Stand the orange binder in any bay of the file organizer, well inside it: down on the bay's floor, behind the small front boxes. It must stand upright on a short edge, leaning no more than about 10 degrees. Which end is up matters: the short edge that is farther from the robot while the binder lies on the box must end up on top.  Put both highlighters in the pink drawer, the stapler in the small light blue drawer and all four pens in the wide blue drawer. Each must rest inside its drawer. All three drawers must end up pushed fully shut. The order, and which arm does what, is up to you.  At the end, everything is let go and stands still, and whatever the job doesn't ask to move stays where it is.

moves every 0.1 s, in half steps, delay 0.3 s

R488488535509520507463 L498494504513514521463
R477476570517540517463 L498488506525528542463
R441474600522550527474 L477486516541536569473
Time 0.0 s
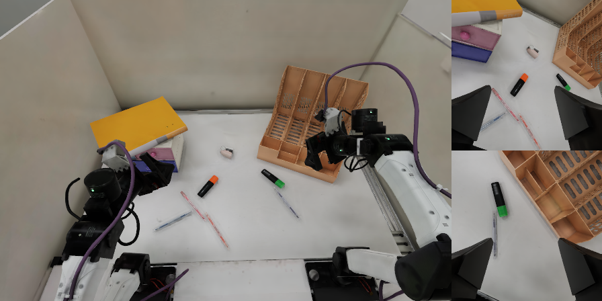C552 R573648362465572560586499551092 L450635342521528594587450496093

R412474620524554534500 L460478525552540587500
R397482609520546535500 L438478530559536600500
R396484593518538535500 L430476533561536608500
R417472574520534533500 L426476531562532612500
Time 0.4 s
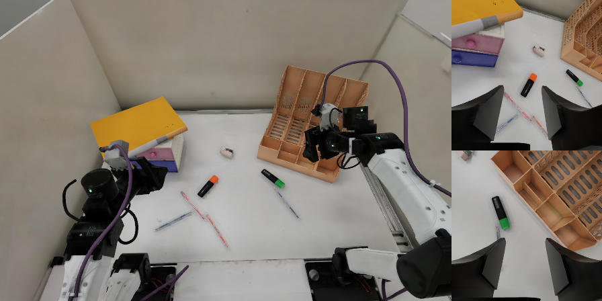C552 R567647368469568566591502541056 L447636343523526594593466487056

R432460565522530531500 L422474529560528614500
R423442569529538540500 L421472523558524616500
R405434579532544552500 L421470517556522618500
R369428577535548568500 L423472511554520621500
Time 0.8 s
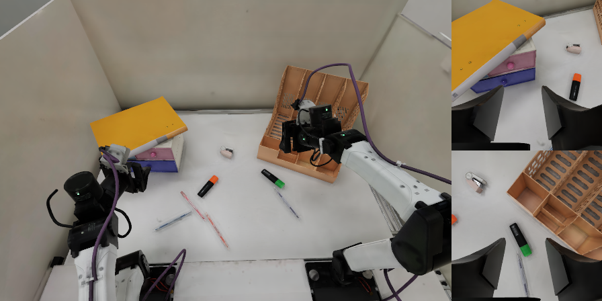C552 R552651378471564571595512528056 L434638347521516596596514477056

R345420573536550582500 L424472507552516621500
R331414556536548592500 L428476501551514625500
R326406542535546598500 L431476495551512627500
R331400520531544606500 L437484488547508629500
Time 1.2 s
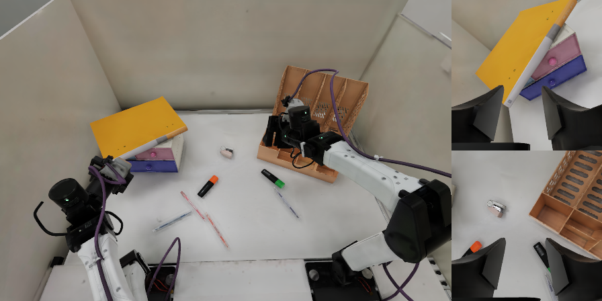C552 R536650384472554580595527515056 L419639349519507598576562481056

R334394505528542612500 L443490484545504627500
R342394481524538619500 L459508485536502614500
R347394466520536623500 L469522486531500600500
R362402443515530625500 L481534489519500569500
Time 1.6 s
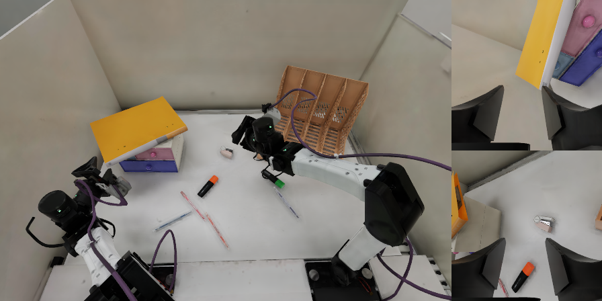C552 R508649385469537588581558504056 L406644348517500598535593494056

R371410429511528626500 L489540491511500543500
R390424417506522616500 L495522492503500520500
R404436414501516606500 L500516494498502504500
R425450427499510580500 L502504496
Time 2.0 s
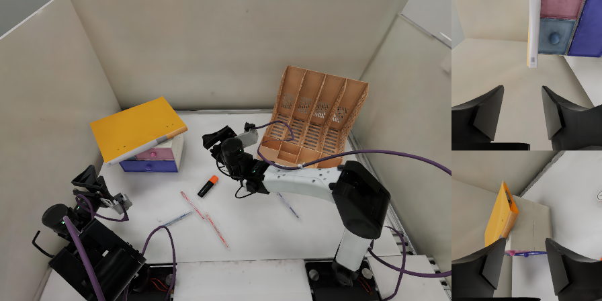C552 R483646375466519592548588500056 L399655347516499599502600501056

R440460442500506560500 L502502496
R464462470502506536500 L502502496
R479466489503504520500 L502502496
R492466501505504512500 L502502496
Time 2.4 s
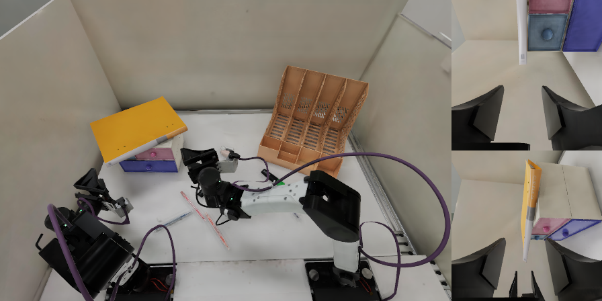C552 R467646360464508593512599497056 L398658347516499599498600501056

R494464506505504512500 L502502496
R494464504505504512500
R494466504503504512500
R494466504503504512500
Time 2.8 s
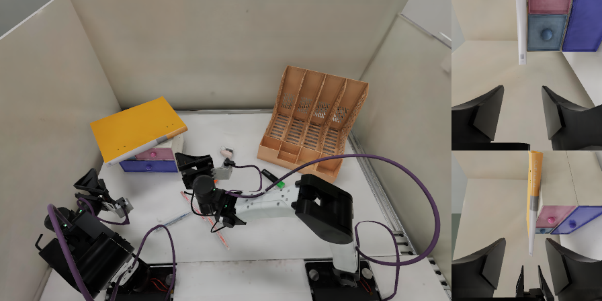C552 R464646356463506593507600497056 L398658347516500599498600501056

R494466504503504510500
R496472504503504510500
R498484502502502506500
hold
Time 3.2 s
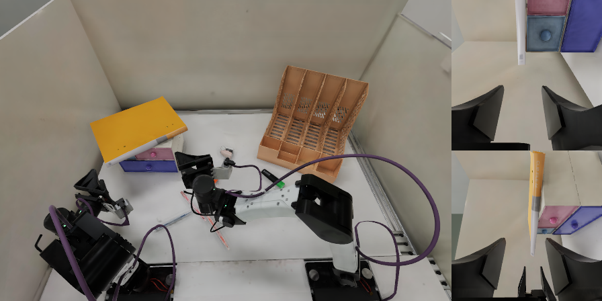C552 R463645357464505593505600497056 L399658346517500599499600500056

hold
R498502498
hold
hold
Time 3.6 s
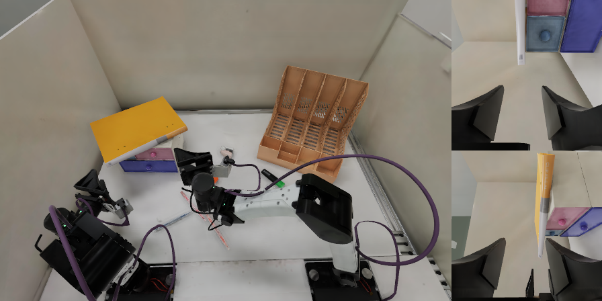C552 R463642357465502594501600498056 L399658346517500599499600500056

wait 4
L486492525502490502492
L471486550504480504492
L477488576504482502494
L488492589504486500500
L496494584502490500500
L503492580502492500500
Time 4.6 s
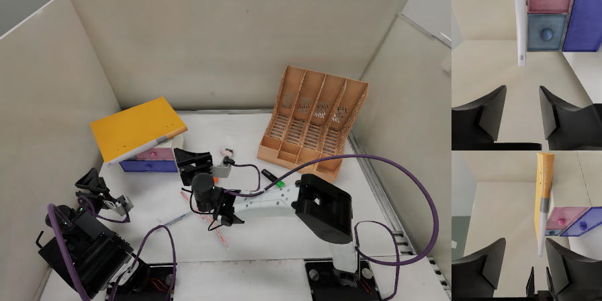C552 R463642357465502594501600498056 L398658350515500599498600500049

L507490570504496500500
L510496563502500500500
L507498542
L506494526504502500500
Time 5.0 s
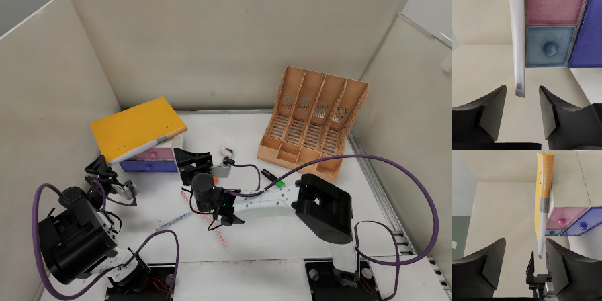C552 R463642357465502594501600498056 L400658363515501599498600500049

L503492512
L503494510
L503490508
L503490508
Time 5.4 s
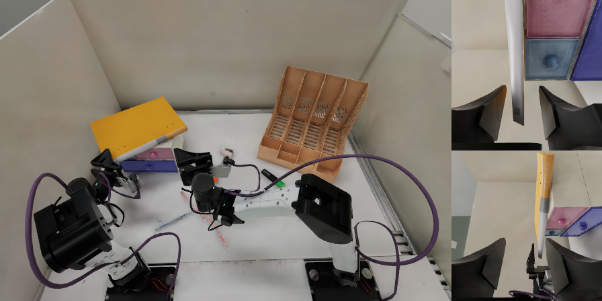C552 R463642357465502594501600498056 L402659368517501599498600499049

L503490508
L503490508
L503492508
L500494506
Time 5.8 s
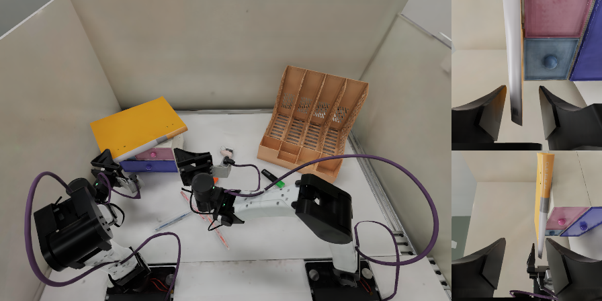C552 R463642357465502594501600498056 L401659368517501599498600499049

L498496502
hold
hold
hold
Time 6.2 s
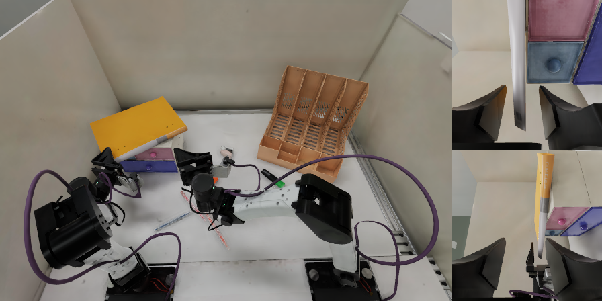C552 R463642357465502594501600498056 L402658369518500598498600501049

hold
L500502500498500500460
L500500500498500498460
L500500500498500498463
L500500500498500498489
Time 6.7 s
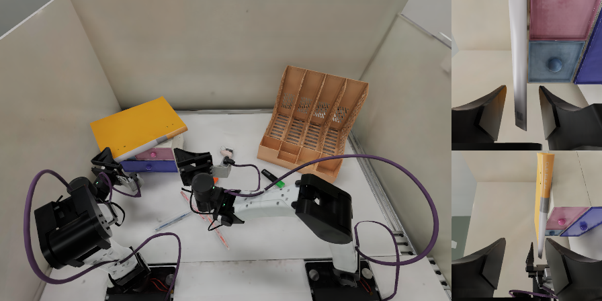C552 R463642357465502594501600498056 L402658369517499599498600501043

L500506500496500496490
L502510498494500494490
L502500498491500489490
L502492498491500485490
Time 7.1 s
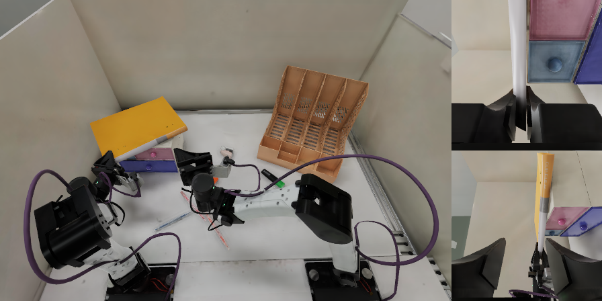C552 R463642357465502594501600498056 L402658369517500599499600501011

L512466499493504484490
L524442500499506486490
L562438500504516494490
L596436499510526501490
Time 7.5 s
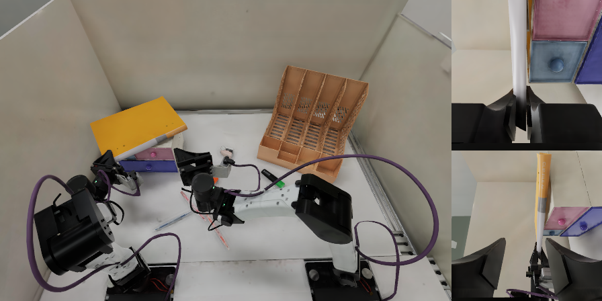C552 R463642357465502594501600498056 L402657369517501599501600499011

L618446494512532505490
L623458488511534507490
L607470483511528507490
L591480480508524505490
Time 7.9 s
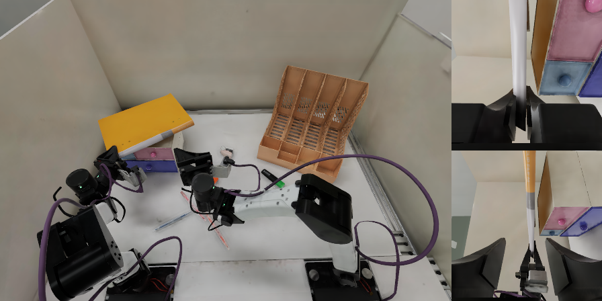C552 R463642357465502594501600498056 L411650370524502597506600497011

L555486484508514505490
L527488488508508505490
L509488491510502505490
L505488492510502505490
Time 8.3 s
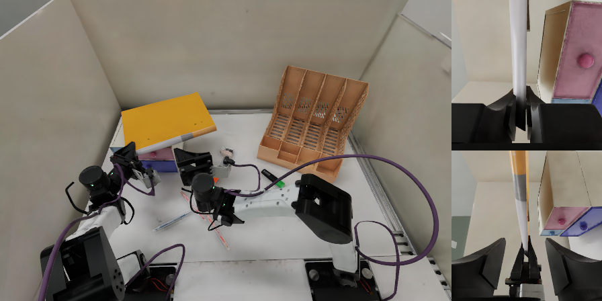C552 R463642357465502594501600498056 L427646368539499592504600499011

L503486492510502505490
L503486492510500505490
L503484492510500505490
L506484494510502505490
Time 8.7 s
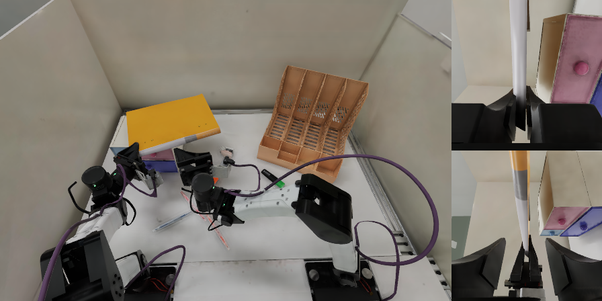C552 R463642357465502594501600498056 L429646368541500591505600498011

L502478496513500507490
L502476498513500507490
L502482498508502505490
L500490498506500504490
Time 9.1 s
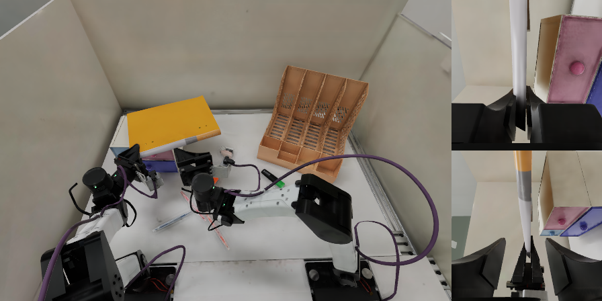C552 R463642357465502594501600498056 L429647367541500591505600498011

hold
hold
L502504500
L500506500
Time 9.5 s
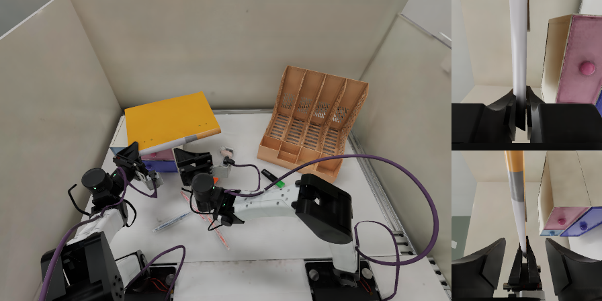C552 R463642357465502594501600498056 L429644367541496591502600503011

L500506500
L500506500
L502506500
L502506502
L500504502
L498504500
L498504500
L500504502
L502504502
hold
L498504500
R487500513498496496494 L498504500
R474498526497494492494
R465496550498494494495
R465500571
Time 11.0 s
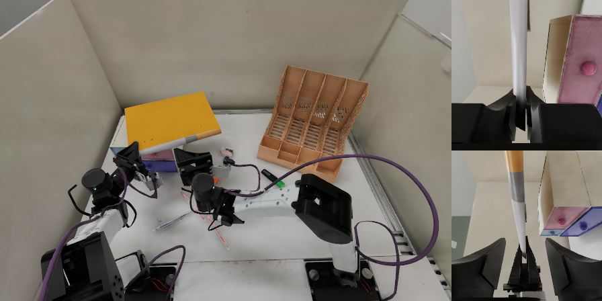C552 R463642357465502594502600498055 L430644367541496591502600504011

R476514586
R482522589498502494500
R485516577498502496500
R486508565500502500500
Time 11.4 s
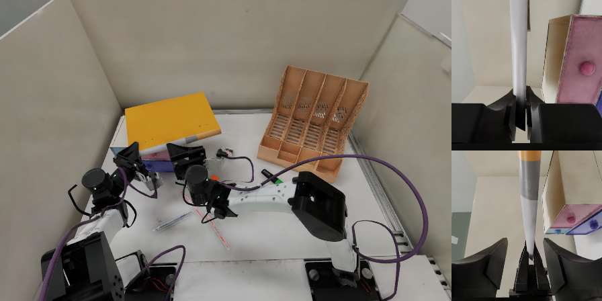C552 R457639362461502592501600498050 L430644367541496591502600503011

R493502545
R500498530500504502500
R505500520
R505500518
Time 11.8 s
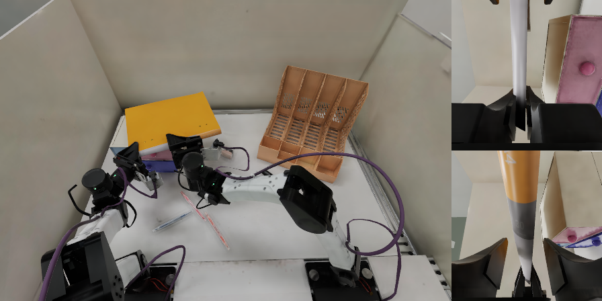C552 R455641372463503593502600498050 L430644367541496591502600503011

R505502518
R505502516
R505504516
R505504516
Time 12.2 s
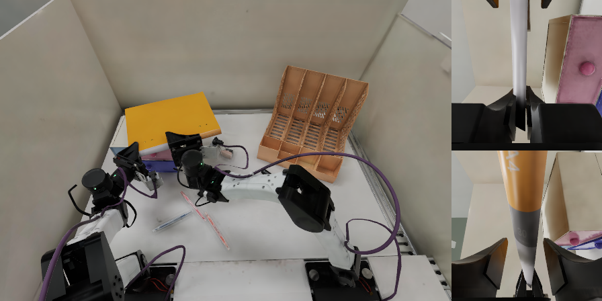C552 R454640373463502593502600498050 L430644367541496591502600503011

R505504516
R505502514
R505500508
hold
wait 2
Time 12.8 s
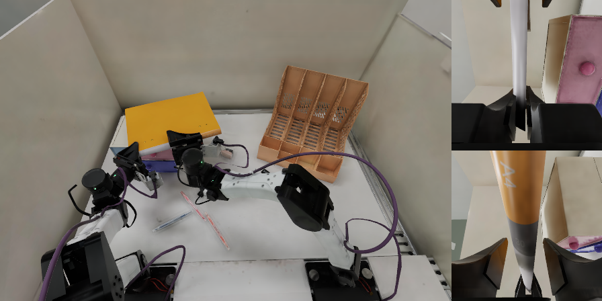C552 R455640376464503593502600498050 L430644367541496591502600503011

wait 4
R496500502500500500460
R494500506500500500460
R494500506500500500462
R496498506500500500485
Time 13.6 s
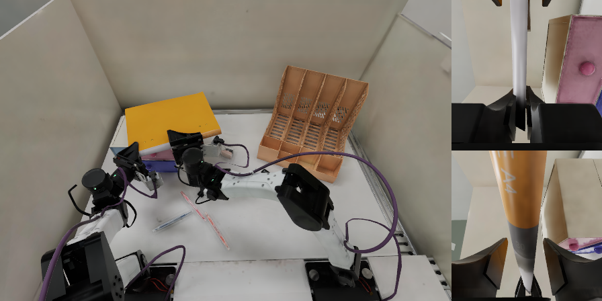C552 R455640376464503593502600498044 L430644367541496591502600503011

R498498504500500500485
R500500504500500500485
R500498504
R500498504
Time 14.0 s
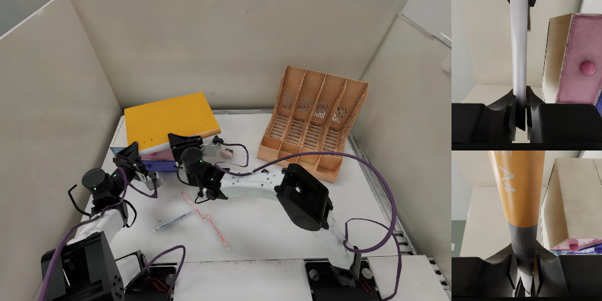C552 R454640376464503593502600498015 L429644367540496592502600503011

R500498504
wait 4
L508502497498506500540
L514506495496510498540
R502496502 L514510471494516496535
R502480498504500506490 L511514449492520495500
R504466496505500510490 L480516417489510489500
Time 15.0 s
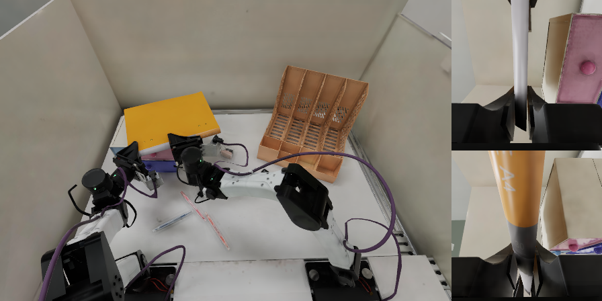C552 R454642377464504593504600497015 L430644367541496591502600504031

R506468496505502508490 L455520399487502481500
R508476499506504502490 L429542425471480452500
R510482499506506496490 L417564462459466423500
R528476502509512479490 L432590505447462401500
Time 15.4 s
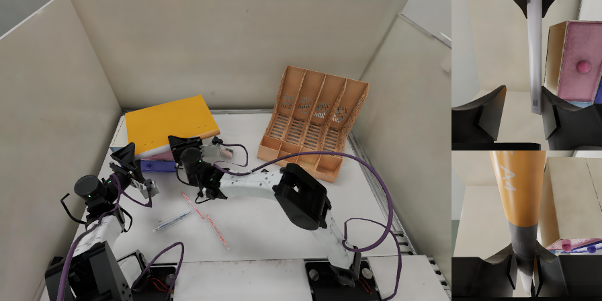C552 R454644377463506593504600496015 L429643359546495588501600505050

R544468503512516467490 L440610526442458388500
R576440501517524449490 L450622533438454386500
R604410497520530439490 L462626535438454386500
R634384495521534432490 L474624526440452390500
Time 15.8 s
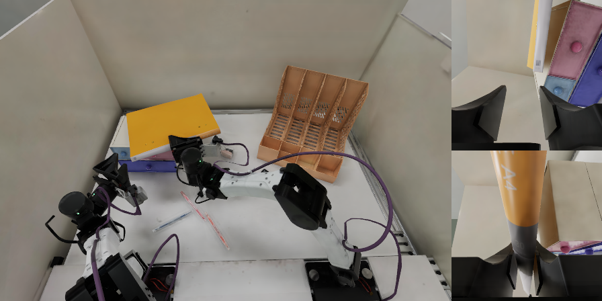C552 R454644377465506593510600498015 L419645352534494594524597497050

R650378496521536432490 L475618522443448396500
R656400497517538429490 L481616515443444400500
R656434499511540425490 L487616511443440402500
R652472500505540420490 L490610507446438407500
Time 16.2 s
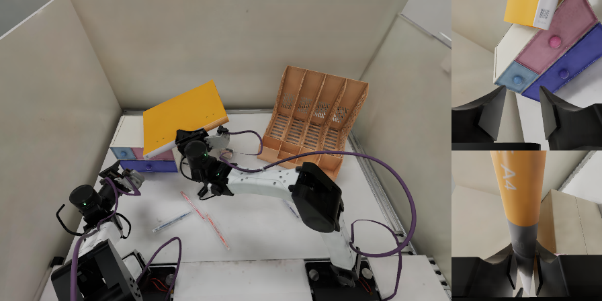C552 R465633377476504597536593505015 L417659358520507598567572481050

R648494496500540418490 L492602505450434411500
R644506494496538418490 L497578516463440424500
R642508494495538420490 L504554526476446438500
R632510493491536428490 L505528548495466462500
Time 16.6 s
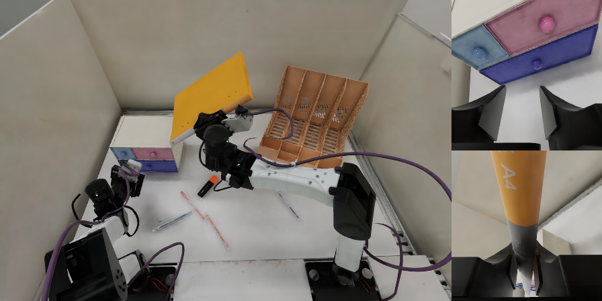C552 R485617377494499600561579505015 L418674361507526596593532485050

R624514494490534435490 L502506566511482481500
R602518493490528447490 L493504551510490493500
R584524492491522455490 L492504529502494498500
R576528493489520459490 L491492515502494500500
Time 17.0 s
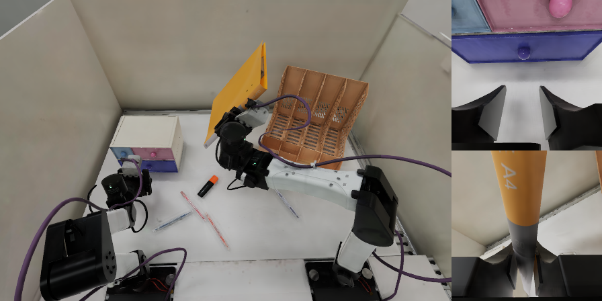C552 R503617378511499599584553491015 L422685364500539592600504498050

R572528491489520457490 L491490511500494500500
R584532492485524449490 L491490511500494500500
R596538491482528443490 L491490511500494500500
R597548513482524443490 L491492511500494500500
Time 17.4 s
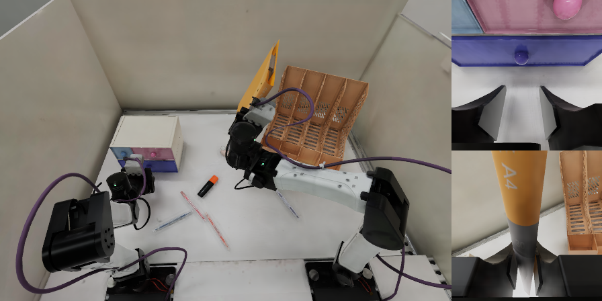C552 R514619378522499598592534480015 L422688367500539592600502499050

R596556534482518447490 L491492509500494500500
R577550567486506465490 L492496507
R556542590489496481490 L494502502
R535534608493488490490 L498504498
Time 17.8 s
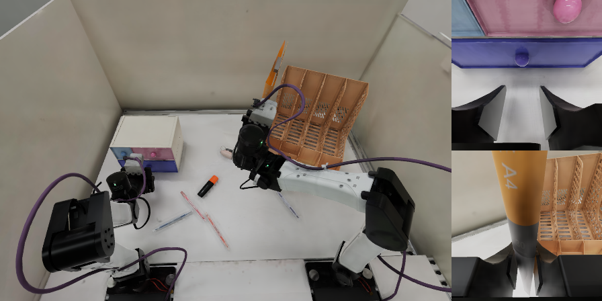C552 R526624380533499594594510467015 L422687368500538592600503499050

R524538615491486493490 L498504498
R518534617492486495490 L500504498
R522526613494490496490
R518520595494492498490
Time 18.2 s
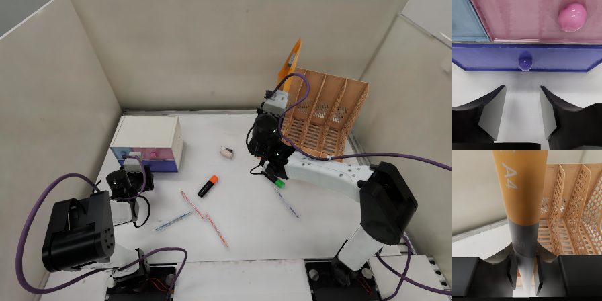C552 R540627393540498592592501460015 L421686369498538592600503501050

R515518577496494500490
R510516561496494500490
R510514555496494502490
R505510538498496502490
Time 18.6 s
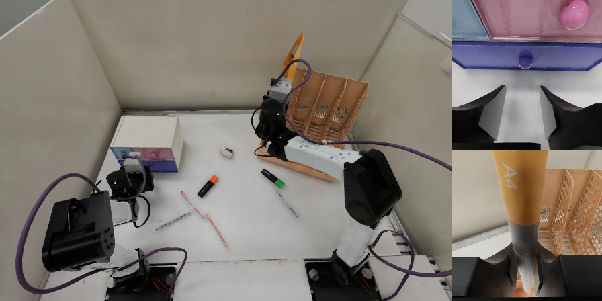C552 R547629409540499591591498460015 L421687369498539592600502502050

R501510522
R493512509
R488512507
R488512507
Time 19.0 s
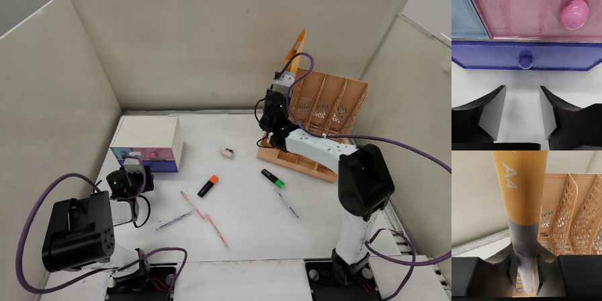C552 R550630416541500591591498459015 L421687369498539592600502502050

R488512507
R488512505
R490512505
R492508505
R494504502
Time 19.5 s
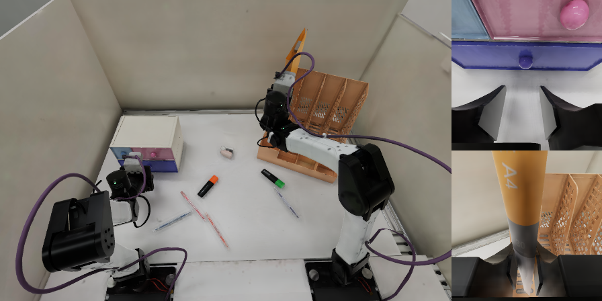C552 R550630417541500591591498460015 L421687369498539592600502502050

hold
R498496500
R500494498
R500496498
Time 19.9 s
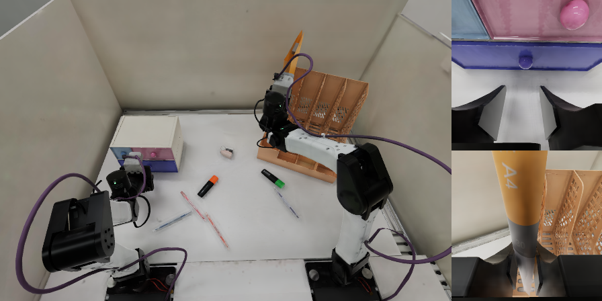C552 R549632417539501592592498461015 L421687369498539592600502502050

hold
hold
R508506505 L501494518506502502490
R517512511 L502488536512502501490
R519536509502502502490 L503494544510502501493
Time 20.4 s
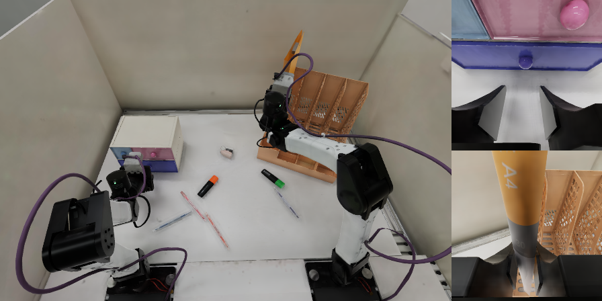C552 R549631417539501592592498461015 L421687369498539592600502502050

R522560506502502504490 L503500544506502500500
R522584501502502506490 L503498542
R522604495 L501498540
R520606495500502506490 L502498530
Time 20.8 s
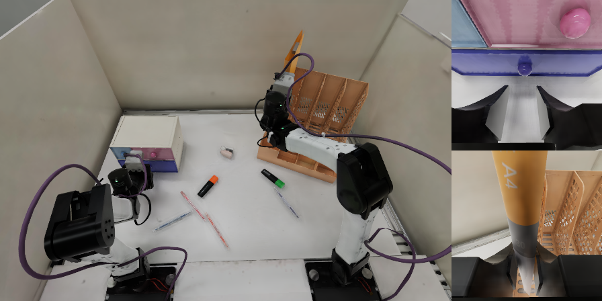C552 R550632418539501592592499461015 L421687371498538593600503501041

R520598495505500508490 L499498518
R518576495507502508490 L496498506
R516558495506500506490 L496500504
R512546495506502506490 L496500504
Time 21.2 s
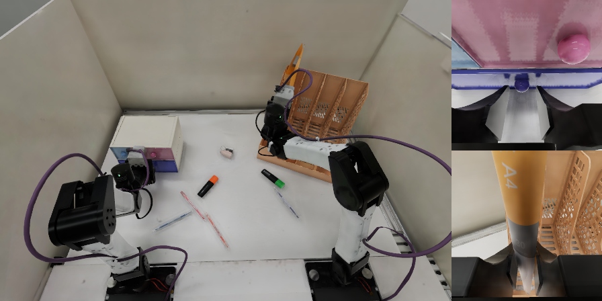C552 R552645418540502592592500460015 L422687377500536593600503499041

R512542495506502504490 L496500504
R512536493 L496500504
R512532493
R513524491
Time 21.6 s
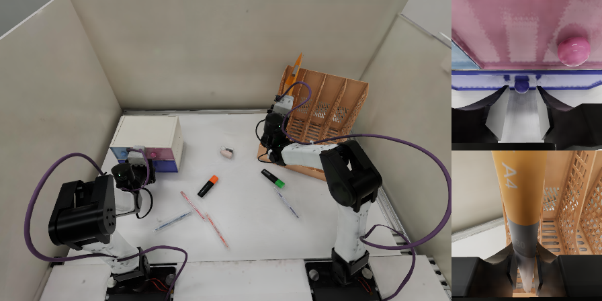C552 R553653418540501592592503460015 L422687377500536593600503499041

R513518491
R513520491
R513520491
R512518493
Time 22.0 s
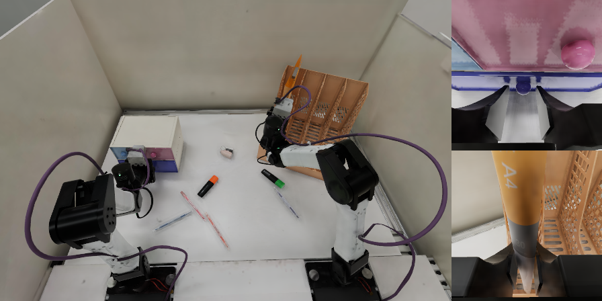C552 R553654418540500592592504461015 L421687378499536593600503501041

R510510495
R504502498
hold
hold
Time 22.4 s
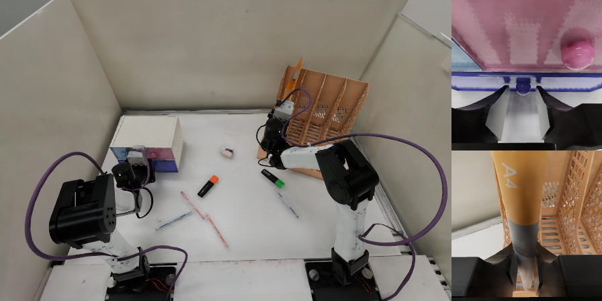C552 R554657417540501592592504460015 L421687378498536593600503501041

hold
hold
hold
R500500500498498500540 L502500500498502500460
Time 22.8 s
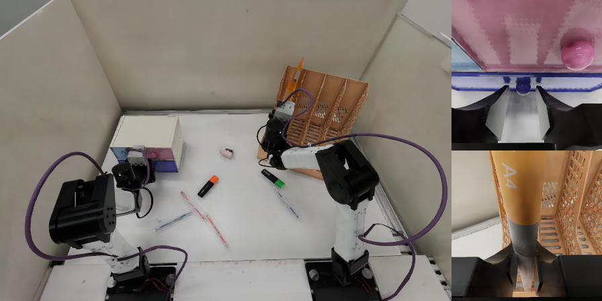C552 R554657417540500592591504460015 L421687378498536593600503501041

R500500498498500500540 L502500498498502500460
R502500496498502500536 L502502498498502500474
R506504494 L500502496498500500481
R500500470498506498500 L500502496498500500481
R494498444498510500500 L500502496498500500481
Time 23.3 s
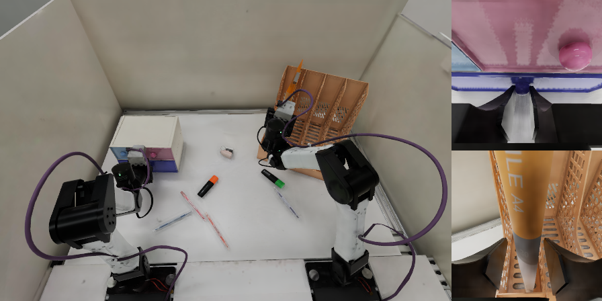C552 R554656417540499592591506460053 L422687378499536593600502500020

R478518405483506489500 L501506484
R456532377471500480500 L500508474496500500490
R483540391433492458500 L499508460492500501490
R524552416400488439500 L502508448488502501490
